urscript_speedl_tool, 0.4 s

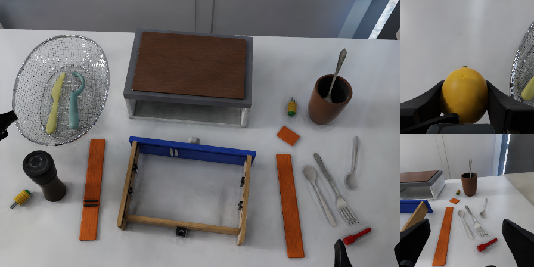R 304 694 167, -1 25 97, 100 9 -1, 100. L -432 772 411, -29 87 39, 81 0 59, 52. Camera 861, 2 87 48, 100 -3 0

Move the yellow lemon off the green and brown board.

speedl(in_tool([0.000, 0.000, 0.000, 0.00, 0.00, 0.00]), a=5) # right
rq_move(0) # right
speedl(in_tool([-0.003, -0.036, 0.023, 0.06, -0.01, -0.07]), a=5) # left
rq_move(150) # left
